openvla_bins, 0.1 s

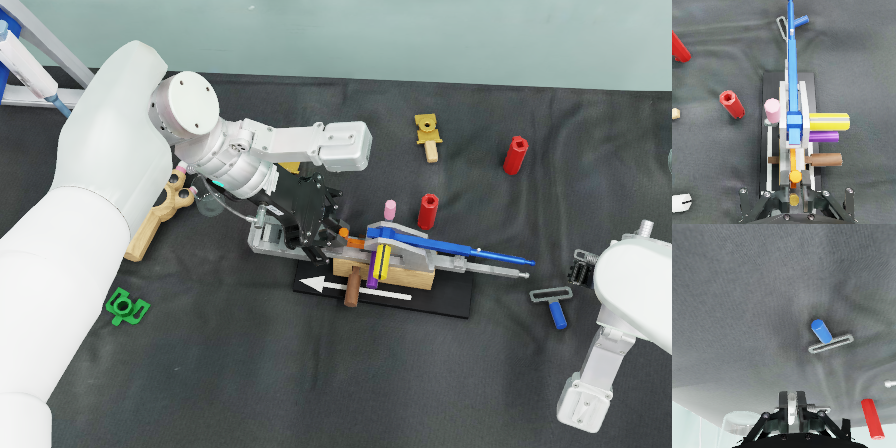R 305 67 947, 18 6 98, -94 -29 19, 8. L 0 10 953, 63 45 64, -17 88 -45, 11. Camera 955, 0 -45 -89

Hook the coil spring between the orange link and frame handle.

124 136 120 128 127 123 0 130 128 128 128 128 128 0
